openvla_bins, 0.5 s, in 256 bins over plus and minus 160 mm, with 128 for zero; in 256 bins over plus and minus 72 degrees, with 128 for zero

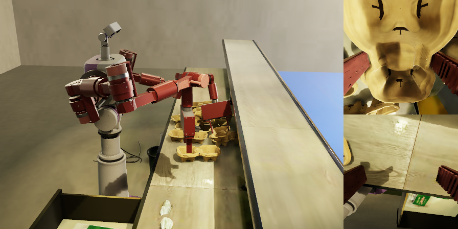R 68 131 1584, 3 94 34, 8 34 -94, 92. L 271 89 2050, 19 98 6, 97 -18 -18, 81. Camera 851, 0 -94 -34

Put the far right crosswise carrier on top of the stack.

128 128 128 128 128 128 255 131 120 130 127 137 122 215
